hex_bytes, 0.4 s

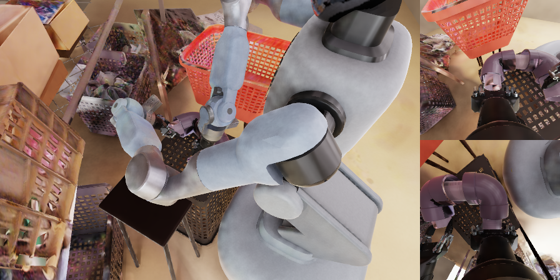R -42 923 594, -26 97 -3, 50 10 -86, 69. L -146 926 766, 41 81 42, 60 11 -79, 62. Camera 1334, 0 79 61, 100 0 0

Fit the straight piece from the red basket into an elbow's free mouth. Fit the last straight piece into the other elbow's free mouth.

83A7F98078078347EFB9781D80C83280682C7E4CB6
